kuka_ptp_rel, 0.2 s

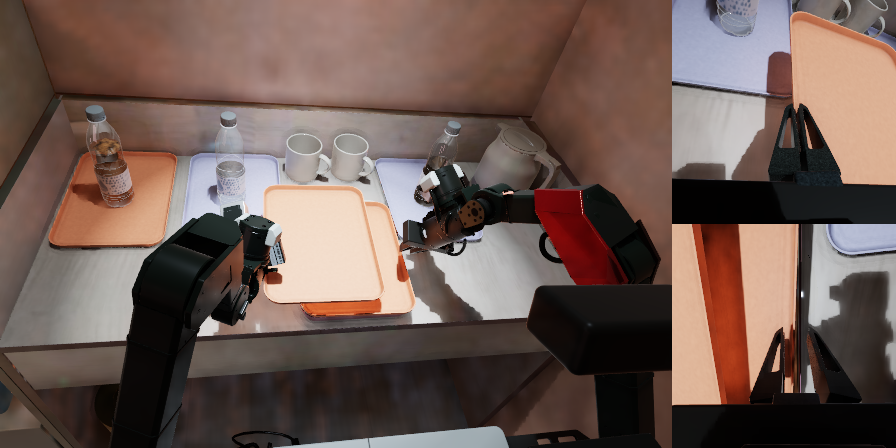R joints 23 131 -87 22 5 29, 428 -117 81, 38 26 -89, -1 -96 -28, 18. L joints -26 119 -35 -54 10 -29, 436 176 93, 87 -14 -48, 1 -95 31, 1. Camera -123 189 719, 68 -18 -71, -11 -98 14

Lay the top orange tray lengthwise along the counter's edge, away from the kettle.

R: PTP_REL {A1 0.17, A2 0.95, A3 0.00, A4 -1.04, A5 -0.09, A6 0.14}
R: GRIP(18.0)
L: GRIP(0.0)
